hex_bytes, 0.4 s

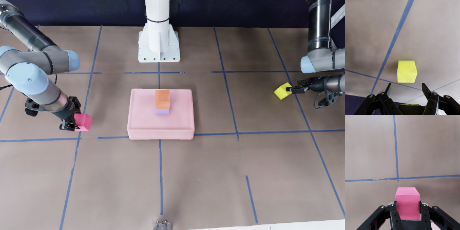R -370 680 275, -1 100 1, 1 0 100, 55. L 682 722 520, -29 82 49, -86 0 -51, 88. Camera 807, 4 91 42, 100 -5 0

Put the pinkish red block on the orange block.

2E687E5918008017CAD5B7FF7FB80380080080000B
